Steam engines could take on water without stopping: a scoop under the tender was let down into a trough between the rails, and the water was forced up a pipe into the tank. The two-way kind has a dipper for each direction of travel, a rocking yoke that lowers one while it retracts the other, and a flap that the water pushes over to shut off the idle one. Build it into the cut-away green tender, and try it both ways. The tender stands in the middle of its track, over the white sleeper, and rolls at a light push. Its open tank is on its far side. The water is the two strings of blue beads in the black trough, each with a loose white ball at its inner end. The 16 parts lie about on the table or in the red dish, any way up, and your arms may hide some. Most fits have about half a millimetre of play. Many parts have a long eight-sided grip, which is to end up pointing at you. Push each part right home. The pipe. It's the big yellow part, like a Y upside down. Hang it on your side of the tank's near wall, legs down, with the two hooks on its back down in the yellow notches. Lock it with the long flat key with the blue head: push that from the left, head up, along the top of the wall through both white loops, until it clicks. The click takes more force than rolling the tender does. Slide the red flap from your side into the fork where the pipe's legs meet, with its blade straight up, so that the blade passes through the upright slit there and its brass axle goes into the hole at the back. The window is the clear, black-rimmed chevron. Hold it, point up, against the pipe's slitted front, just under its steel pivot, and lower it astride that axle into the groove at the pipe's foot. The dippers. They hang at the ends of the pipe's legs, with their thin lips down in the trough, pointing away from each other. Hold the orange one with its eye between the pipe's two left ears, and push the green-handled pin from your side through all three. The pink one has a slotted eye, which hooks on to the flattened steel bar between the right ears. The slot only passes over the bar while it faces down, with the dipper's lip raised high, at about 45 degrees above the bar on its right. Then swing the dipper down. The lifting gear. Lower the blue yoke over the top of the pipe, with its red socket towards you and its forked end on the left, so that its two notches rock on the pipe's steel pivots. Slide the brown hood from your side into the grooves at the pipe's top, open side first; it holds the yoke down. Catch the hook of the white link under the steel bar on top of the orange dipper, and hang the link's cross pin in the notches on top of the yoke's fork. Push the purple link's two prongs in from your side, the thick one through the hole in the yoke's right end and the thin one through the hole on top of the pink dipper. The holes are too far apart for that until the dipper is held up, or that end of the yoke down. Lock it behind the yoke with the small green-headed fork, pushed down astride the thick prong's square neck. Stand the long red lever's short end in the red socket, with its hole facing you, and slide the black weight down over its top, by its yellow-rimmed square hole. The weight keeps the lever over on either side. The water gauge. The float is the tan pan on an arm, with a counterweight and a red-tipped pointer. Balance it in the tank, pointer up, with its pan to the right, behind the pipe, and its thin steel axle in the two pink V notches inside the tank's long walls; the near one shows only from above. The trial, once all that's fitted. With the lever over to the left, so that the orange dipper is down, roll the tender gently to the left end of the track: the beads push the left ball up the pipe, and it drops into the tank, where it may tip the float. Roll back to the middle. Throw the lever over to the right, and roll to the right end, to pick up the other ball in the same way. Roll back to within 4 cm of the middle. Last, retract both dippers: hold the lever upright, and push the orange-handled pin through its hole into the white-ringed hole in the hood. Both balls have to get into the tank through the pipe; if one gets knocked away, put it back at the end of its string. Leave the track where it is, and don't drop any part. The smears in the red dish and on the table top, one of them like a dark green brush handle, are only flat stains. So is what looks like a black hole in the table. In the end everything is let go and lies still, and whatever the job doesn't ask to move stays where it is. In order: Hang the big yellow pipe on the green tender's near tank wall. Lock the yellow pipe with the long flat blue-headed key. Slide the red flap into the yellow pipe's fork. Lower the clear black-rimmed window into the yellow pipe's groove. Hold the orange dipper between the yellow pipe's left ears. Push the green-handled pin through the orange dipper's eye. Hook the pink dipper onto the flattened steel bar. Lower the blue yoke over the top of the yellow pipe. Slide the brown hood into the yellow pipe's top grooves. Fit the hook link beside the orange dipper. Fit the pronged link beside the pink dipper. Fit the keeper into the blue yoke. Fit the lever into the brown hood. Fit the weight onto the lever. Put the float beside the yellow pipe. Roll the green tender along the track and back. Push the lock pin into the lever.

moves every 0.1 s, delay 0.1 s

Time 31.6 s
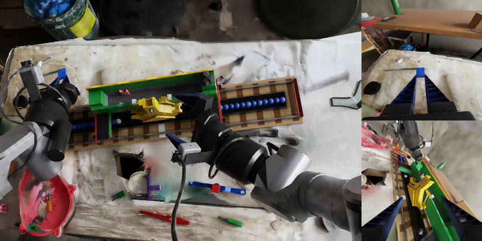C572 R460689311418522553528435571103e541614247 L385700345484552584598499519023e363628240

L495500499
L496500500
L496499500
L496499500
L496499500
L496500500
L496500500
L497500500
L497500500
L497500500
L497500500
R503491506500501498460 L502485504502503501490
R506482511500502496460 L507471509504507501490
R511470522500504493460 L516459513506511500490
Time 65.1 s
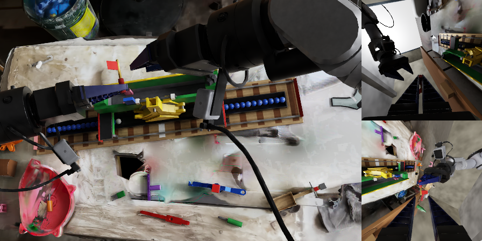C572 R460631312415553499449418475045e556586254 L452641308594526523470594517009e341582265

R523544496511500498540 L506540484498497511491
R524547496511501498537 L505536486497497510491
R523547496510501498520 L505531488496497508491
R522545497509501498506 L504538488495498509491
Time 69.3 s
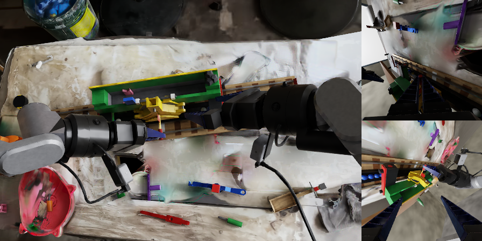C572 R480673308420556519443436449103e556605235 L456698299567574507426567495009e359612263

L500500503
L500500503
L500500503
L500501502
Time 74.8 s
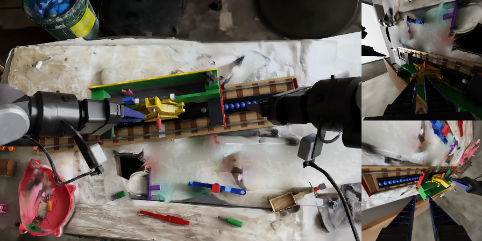C572 R511679309440577522421449466034e563593234 L446681307569572507428570493019e350601265

R552509504496510486500 L493457518
R553509505496512486500 L492464519
R554509505497513485500 L492478517
R553509505497514485500e504481506 L493489516
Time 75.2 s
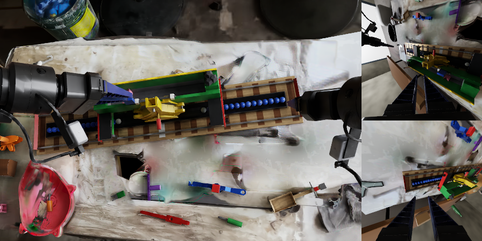C572 R533684310462589525408465484034e566585234 L444665314570571507429570494019e347592268

R551509504497514486500e502483507 L494498509
R552509504498515485500 L498499503
R551509504499516486500 L501500499
R548509504499515487500
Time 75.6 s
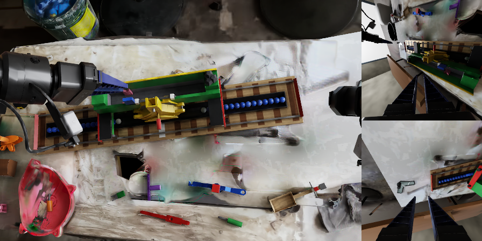C572 R556688312488596526401485508034e566580236 L443664318569572507428570494019e347591268

R539513504499512489500
R529517504500509492500
R517519503500505495500
R508519503500502498500
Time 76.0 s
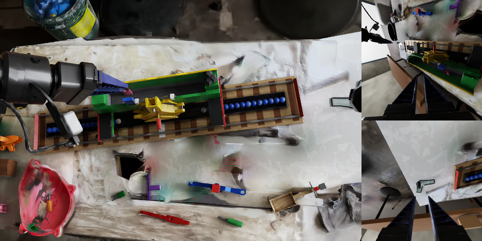C572 R571694313506596526403499524034e565583239 L443664318569572507429570494019e347591268

R502511503
R502502501
R502499501
hold
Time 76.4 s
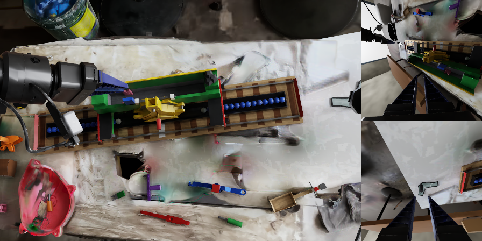C572 R572698313507596526403500525034e563587241 L443664318569572507428570494019e347591268

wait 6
R501509503
R502518506
R501523506
R503521507500502500500
R502517506
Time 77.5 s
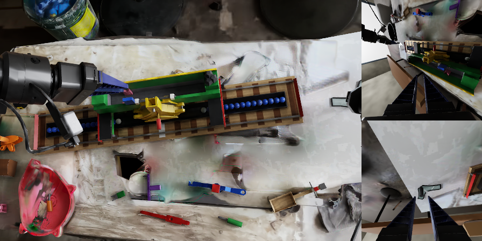C572 R572705315507596525403500525034e560593244 L443664318569572507428570494019e347591268

R501513506
R501509503
R501506502
R500502502500500500466
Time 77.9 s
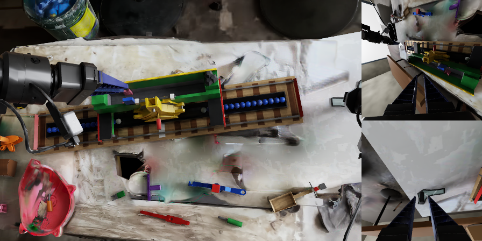C572 R573710317507596525403500526034e555598246 L443664318569572507428570494019e347591268

R499500502500500500466
R499500501500500500481
R499501500500500500489
R499501500500500500490
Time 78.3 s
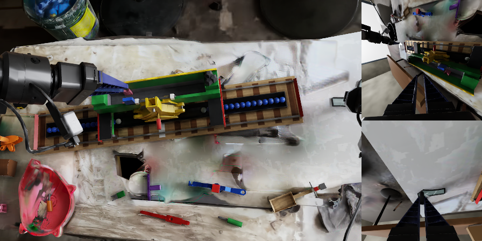C572 R573711317507596526403500526011e555598246 L443664318569572507428570494019e347591268

R499501500500500500490
R499489500
R499477499
R500472500
R497474500
R497485500
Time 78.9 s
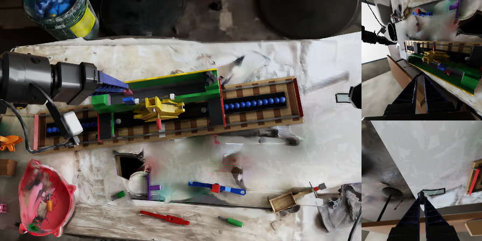C572 R574702317508596526404501527011e560592244 L443664318569572507428570494019e347591268

R498496500
R497501499
R498500499
R498500499
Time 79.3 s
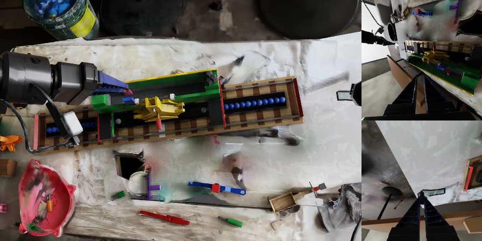C572 R573699317508596526403501526011e561589244 L443664318569572507428570494019e347591268

R500500500
hold
hold
hold
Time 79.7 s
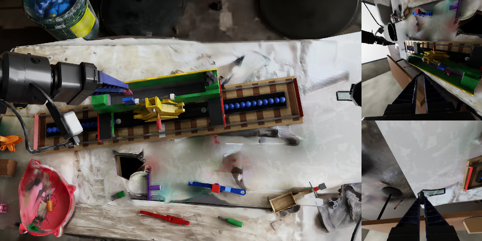C572 R573699317507596526403501526011e561589244 L443664318569572507428570494019e347591268

hold
R488494494497501501490
R477488489495501501490
R463487481493501501490
R454489473491502500490
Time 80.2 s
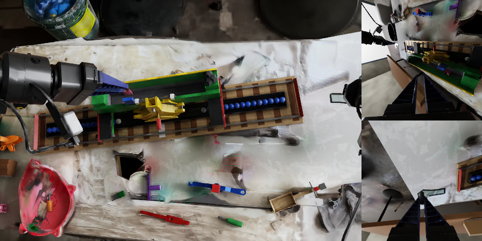C572 R567696314507598520404501529011e562586244 L443664318569572507428570494019e347591268

R450491468491502499490
R451493467493503498490
R452495464495504496490
R453496462497505495490
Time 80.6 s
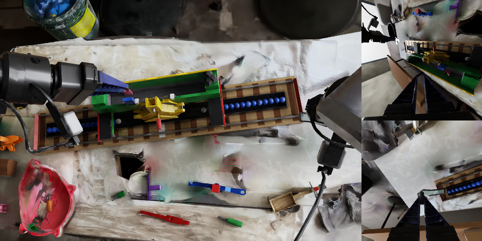C572 R548693302511599508407508535011e563583244 L443664318569572507428570494019e347591268

R451500462502506496490
R452503461506508497490
R452512462509509502490
R453518467512510505490
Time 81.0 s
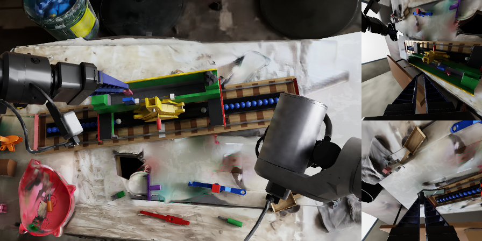C572 R529693289519597513413510548011e561590243 L443664318569572507428570494019e347591268

R469527473508507505490
R480534481504504504490
R496531492501503501490
R498527494
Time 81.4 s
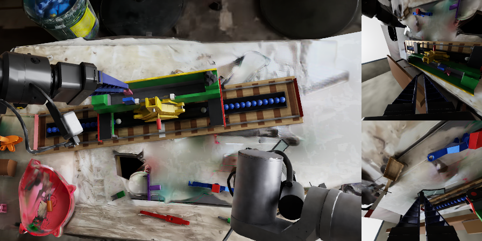C572 R517704281515596523417499556011e557603238 L443664318569572507428570494019e347591268

R503514499
R501505497
hold
hold
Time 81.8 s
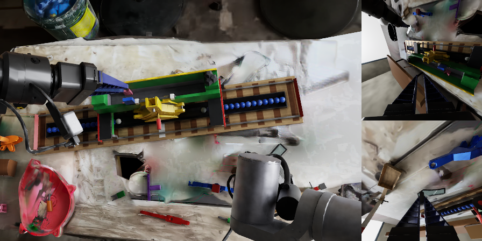C572 R517709281515596523418500557011e555606237 L443664318569572507428570494019e347591268

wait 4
R500502499
R500504498
R500505498
R500505498500501499490
R500503499
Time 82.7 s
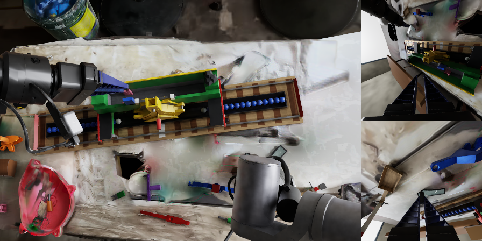C572 R517710280515596523417500556011e554606236 L443664318569572507428570494019e347591268

hold
hold
hold
R500501499500500500516 L497501502507505500540
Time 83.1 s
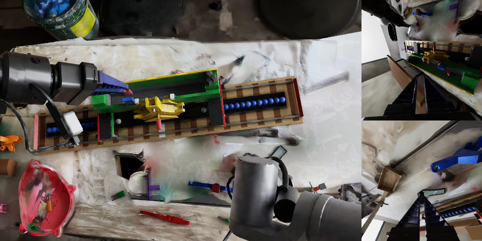C572 R517711280516596523418500557011e554607236 L443664318569572507428570494019e347592268

R500501499500500500516 L494502505515509499540
R497484495500501501512 L491504506520510499540
R494468493500502502500 L488505507523511499540
R495471493502514512500 L488504507520510499537
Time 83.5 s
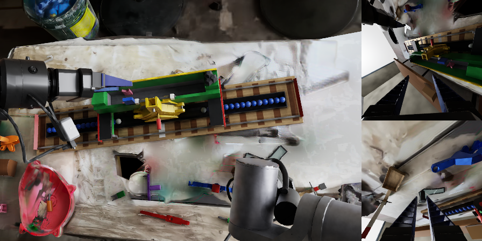C572 R517707278516596522418500558026e556605235 L442664319573568514431569523074e345595265

R496480492504525521500 L488505508517508499521
R501489492504528523508 L492503507514507499506
R500495493505528524508 L493503505511505499500
R503498494504527522500 L494502504509504499500
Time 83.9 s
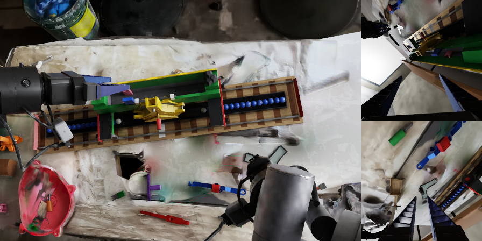C572 R515700276495596527447475581032e563597226 L439665322576562520438561549102e343600259

R503498493503525521500 L495503503508503499500
R505498496503522518500 L497502502504501500500
R505499495503519515500 L498502500
R504499497503518514500
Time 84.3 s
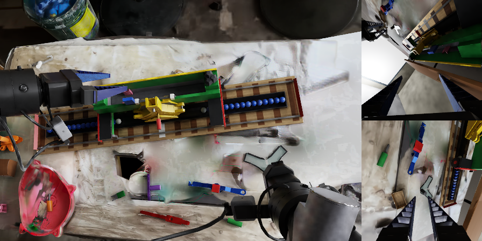C572 R515699274478590537489460591034e566592212 L438666323578559522441558556102e343603256

R503499496502518515500e492506459 L498500501
R504499496503521517500e486510450 L498500501
R506498496504525519500 L498500501
R507499495504527521500 L498500501
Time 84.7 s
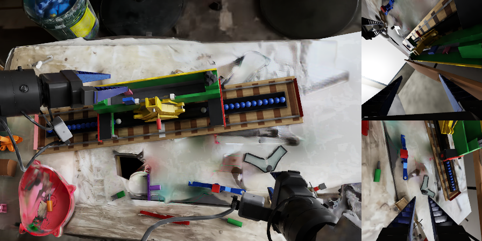C572 R516698272469581550526457587034e561594196 L438666323578559522441558556102e343603256

R506499495504529523500 L498500501
R507499493503530524500 L498500501
R507499494503530524500 L498500501
R507499494504529522500 L498500501
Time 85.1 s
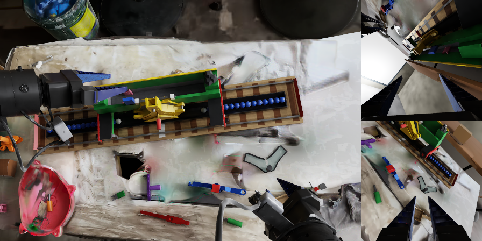C572 R517697270468566568572470562034e550598180 L438666323578559522441558556102e343603256

R507499494504528522500
R506503496503524520500e482509490
R505506499503521517500e487511497
R499513505502513510500
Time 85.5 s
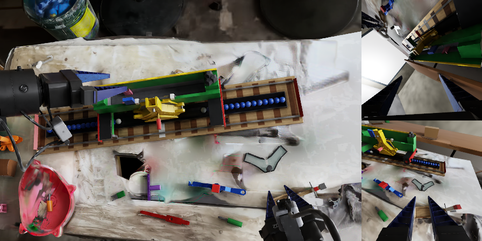C572 R520697268480552583596494528034e540603172 L437666323578559522440557556102e343603256

R497518509501505504500
R499510508
R500502503
R500499502
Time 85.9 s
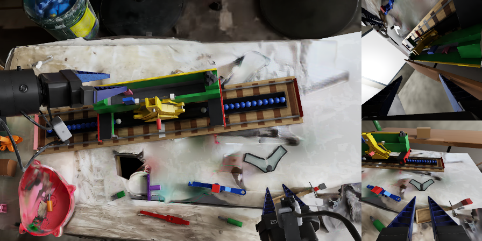C572 R519703269483550585598499520034e537608174 L437666323578559522440557556102e343603256

R500499502
R500499502
R500499502
R500499502
R499499502
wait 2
R498504510
R496509519501501500500
R496511522
R496512520
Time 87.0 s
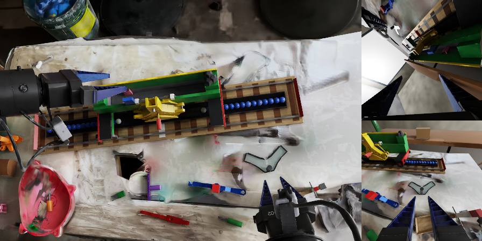C572 R518705275484549586598500519034e536612177 L437666323578559522440557556102e343603256

R497510516
R497509513
R498506508
R498504505
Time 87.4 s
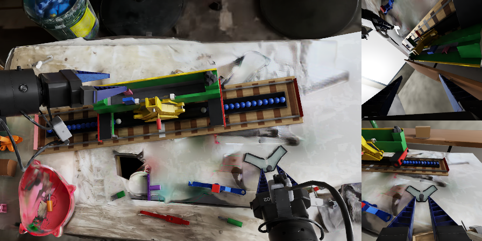C572 R517708281484549586598500519034e534617182 L437666323578559522440557556102e343603256

R500503502500501500466
R500501500500501500466
R501500500500500500481
R501500500500500500490
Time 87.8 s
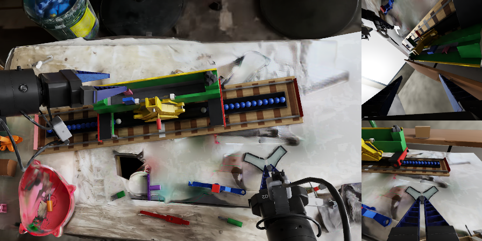C572 R517709282484549586598500518011e533618182 L437666323578559522440557556102e343603256

R501500500500500500490
R500500500500500500490
R500489500
R500477500
R502472500
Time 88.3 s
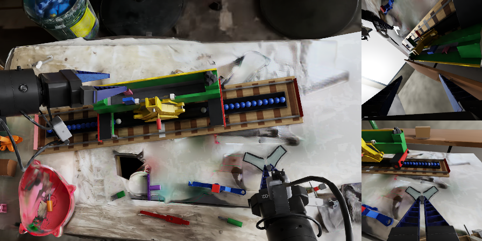C572 R516706282484549586598500518011e533616181 L437666323578559522440557556102e343603256

R502472500
R502484500
R502494500
R501500499
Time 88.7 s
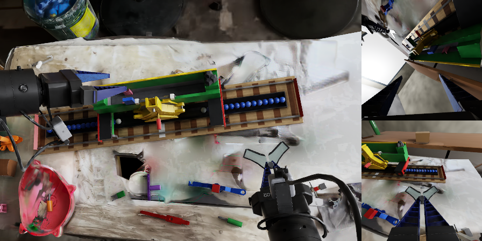C572 R517698282484548586598500518011e534612176 L437666323578559522440557556102e343603256

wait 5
R493488501499492497490
R485477503498483494490
R476471507500474491490
R469471508500469489490
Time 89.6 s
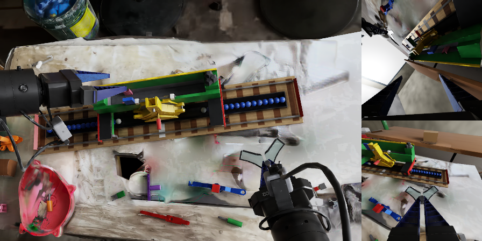C572 R513692283473552581594494534011e542607179 L437666323578559522440557556102e343603256

R467474509502467487490
R466478509504466486490
R468483507505467485490
R470485507506468485490
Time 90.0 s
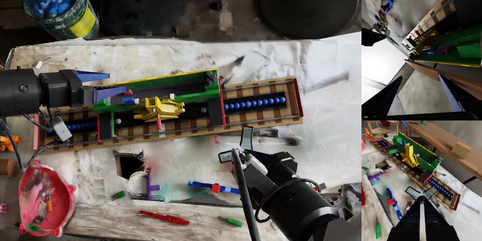C572 R500683287450559563564477573011e560597197 L437666323578559522440557556102e343603256

R473489506506470485490
R475490506507472485490e506490541
R475492506508473485490e500498533
R475492506508474485490
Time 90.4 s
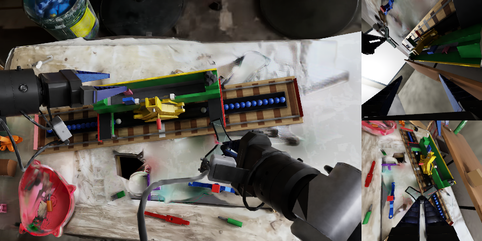C572 R490679289441568544520459589011e566591217 L437666323578559522440557556102e343603256

R475494507510473482490
R474495507511472481490
R471496507512472481490
R472498508513472480490
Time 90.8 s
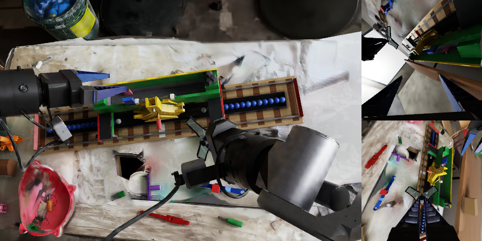C572 R480678292447579531471449581011e563593232 L437666323578559522440557556102e343603256

R472500507513473480490
R473501507514474479490
R473503506514475478490e466524530
R472504506515475478490e461524529
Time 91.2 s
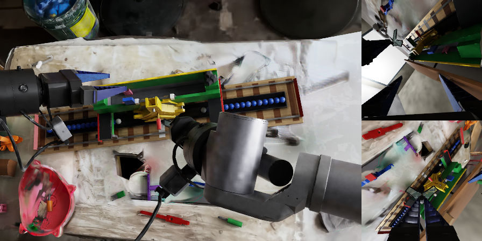C572 R469678295463588529427453550011e553600247 L437666323578559522440557556102e343603256

R474508507515477478490
R476512507515477476490
R477515508515480477490
R479518509514483478490
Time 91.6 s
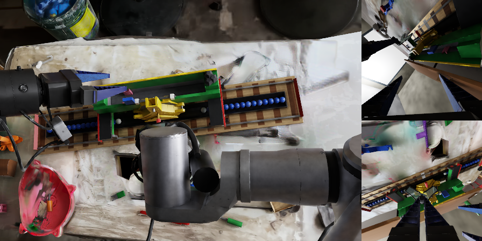C572 R459682299484590539403477513011e536609259 L437666323578559522440557556102e343603256

R485518510510487483490e458499522
R489516514508491489490e467492521
R495511520506495493490
R496509519502498496490
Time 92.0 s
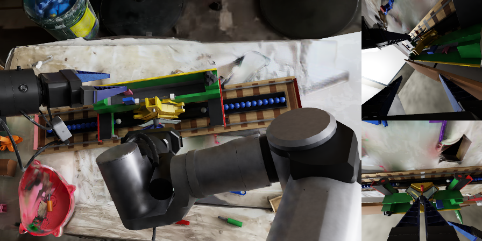C572 R453689304495587550400498494011e520610267 L437666323578559522440557556102e343603256

R499504513
R499500505e496493507
Re498494506
hold
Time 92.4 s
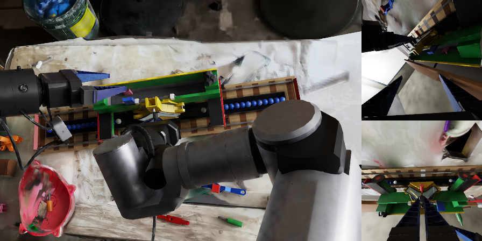C572 R452691308497586550400501493011e517608270 L437666323578559522440557556102e343603256

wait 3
R499499499
R499499501
R499500503e493486511
R500500504e492483514
R500498506
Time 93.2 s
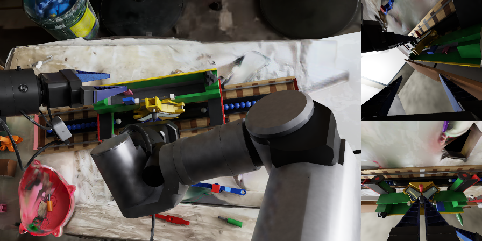C572 R452691308497587550400500494011e516606272 L437666323578559522440557556102e343603256

R500502503
R500506501
R501507501e494495504
R502507501e494494505
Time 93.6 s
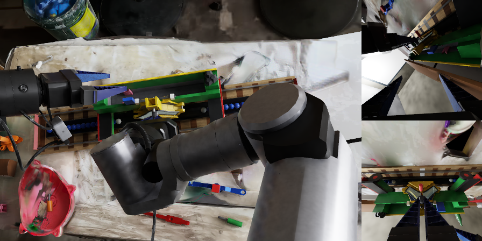C572 R452692309497586550400501493011e514604274 L437666323578559522440557556102e343603256

R500503501
hold
hold
hold
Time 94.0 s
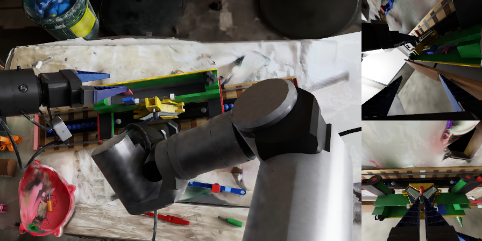C572 R452693309497586550400501493011e513603275 L437666323578559522440557556102e343603256

hold
R500503501
R500506501
R501507500
R501503500
hold
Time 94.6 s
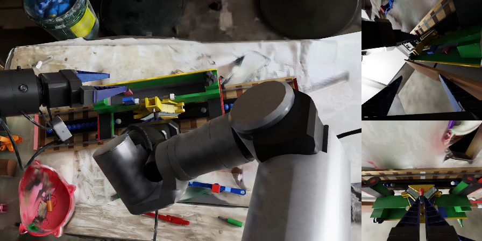C572 R452695309497586550400501493011e512603274 L437666323578559522440557556102e343603256

hold
hold
R500501500500500500514 L505494511497492493460
R500501500500500500510 L510487521494483487460
R501487493500500500507 L513484527492477481460
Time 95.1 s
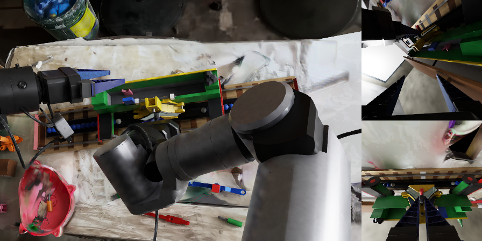C572 R452695309497586551400501493017e513603274 L438664327579555528439563549078e344604256

R502474485 L513481529491475477465
R511462493497499503500 L505482530489474476478
R521456502495498504500e536458512 L499482531489474476492
R532461515498499503500e541456507 L493485529489474475500
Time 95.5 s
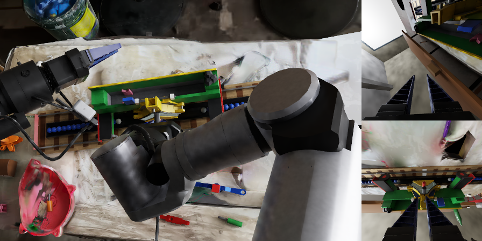C572 R456684306496588548400499493021e520597276 L441655341578535551451586516034e347610252

R534471518500499503500 L490487525489475474500
R537485518501500500500 L482490523490475474500
R533492517503500499500 L478491522490475474500
R526503512503500497500 L472496518490475473500
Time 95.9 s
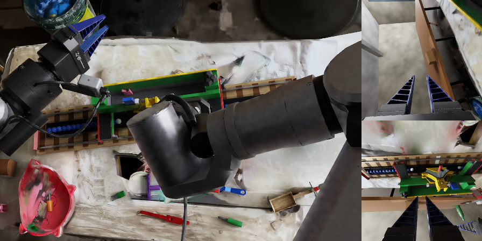C572 R471674313494587548400497492021e534584275 L434650353564519575486598487034e353618247

R520512507502501496500 L470497515491475473500
R510510502 L464503511491474472500
R503504499 L462504508492475472500e534525474
L458511502493474473500
